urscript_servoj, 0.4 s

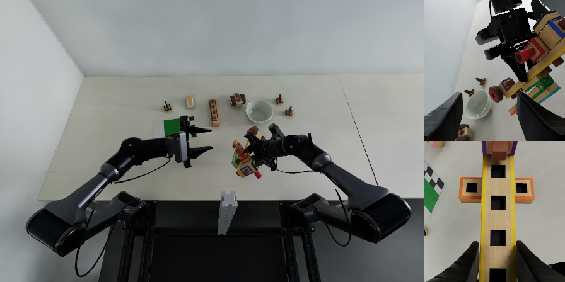R joints 31 65 -36 28 40 51, 195 -114 170, 26 48 -84, -57 -63 -53, 31. L joints -27 56 -32 91 -43 -33, 183 41 303, 32 -91 -27, -73 -5 -68, 51. Camera -170 16 934, 48 1 -88, 2 -100 0
servoj([0.5494, 1.1409, -0.6342, 0.4828, 0.7052, 0.8930]) # right
rq_move(175) # right
servoj([-0.4769, 0.9815, -0.5529, 1.5874, -0.7535, -0.5687]) # left
rq_move(125) # left

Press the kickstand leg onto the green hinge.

servoj([0.7102, 1.2848, -0.6654, -0.0990, 0.5546, 1.0563]) # right
rq_move(255) # right
servoj([-0.4754, 0.9862, -0.5499, 1.6074, -0.7561, -0.5719]) # left
rq_move(127) # left
